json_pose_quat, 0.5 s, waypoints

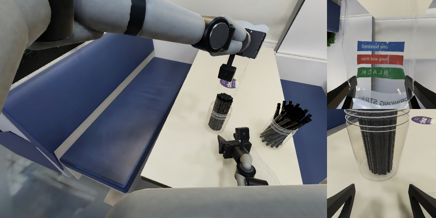R 456 -226 58, 95 10 -29, 10 -99 0, 70. L 559 -204 426, 75 -55 -37, 59 81 -2, 63. Base. Camera 64 58 648, 69 -1 -72, -2 -100 0
{"right": {"position": [0.456, -0.226, 0.058], "rotation": [0.030, -0.803, -0.041, -0.594], "gripper": 0.070}, "left": {"position": [0.559, -0.204, 0.426], "rotation": [0.529, 0.252, 0.790, -0.180], "gripper": 0.063}, "base": [0.000, 0.000, 0.000]}

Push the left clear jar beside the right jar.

{"right": {"position": [0.465, -0.216, 0.054], "rotation": [0.018, -0.807, -0.026, -0.590]}, "left": {"position": [0.559, -0.204, 0.440], "rotation": [0.529, 0.253, 0.789, -0.181], "gripper": 0.059}}
